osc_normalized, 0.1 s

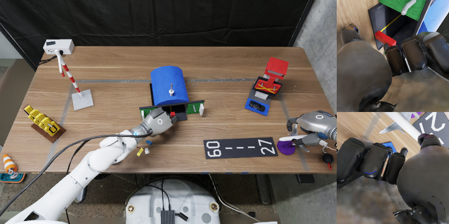R 376 -431 134, 10 -14 -98, -99 -4 -9, 29, tips -81 -143 223, -78 -180 224, -38 -138 130, -17 -140 127, 0 -150 119. L 486 42 39, 59 1 -80, 59 -69 42, 63, tips -64 135 221, -64 211 221, -22 148 125, -2 150 121, 15 159 110. Camera 22 35 869, 53 -1 -85, -2 -100 0

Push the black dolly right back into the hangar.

[-0.004, -0.001, 0.032, 0.000, 0.000, 0.000, 0.33, 0.000, 0.000, 0.000, 0.000, 0.000, 0.000, 0.000, 0.000, 0.000, 0.000, 0.000, 0.000, 0.000, 0.000, 0.000, 0.043, 0.004, -0.001, 0.000, 0.000, 0.000, -0.39, 0.000, 0.000, 0.000, 0.000, 0.000, 0.000, 0.000, 0.000, 0.000, 0.000, 0.000, 0.000, 0.000, 0.000, 0.000]
